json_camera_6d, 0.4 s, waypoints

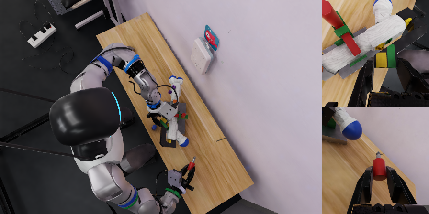R 121 249 954, 56 -70 45, 76 20 -62, 22. L 6 60 966, 28 66 70, -61 69 -40, 36. Camera 1067, 0 -27 -96
{"right": {"position": [0.121, 0.249, 0.954], "rotation": [-0.339, -0.689, -0.640, 0.757, 0.205, -0.621], "gripper": 0.022}, "left": {"position": [0.006, 0.060, 0.966], "rotation": [0.744, 0.310, -0.592, -0.605, 0.689, -0.399], "gripper": 0.036}}

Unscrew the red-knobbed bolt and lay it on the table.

{"right": {"position": [0.147, 0.217, 0.998], "rotation": [0.223, -0.635, -0.740, 0.774, 0.576, -0.261], "gripper": 0.000}, "left": {"position": [0.006, 0.060, 0.966], "rotation": [0.744, 0.312, -0.591, -0.606, 0.688, -0.399], "gripper": 0.000}}
